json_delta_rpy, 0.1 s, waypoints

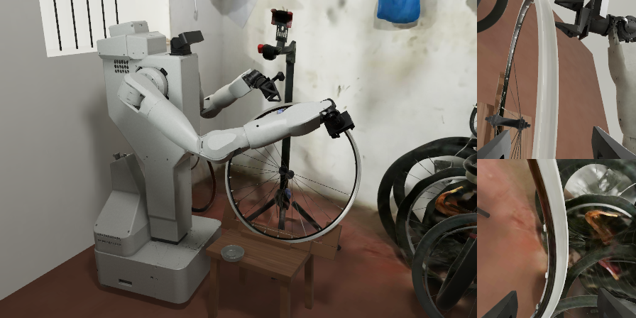R 806 73 866, 24 78 -58, 83 14 54, 54. L 455 285 947, 77 -57 -29, -19 -63 75, 54. Camera 992 -1639 1353, -34 88 -34, 93 36 0

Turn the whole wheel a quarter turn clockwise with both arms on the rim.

{"done": true}
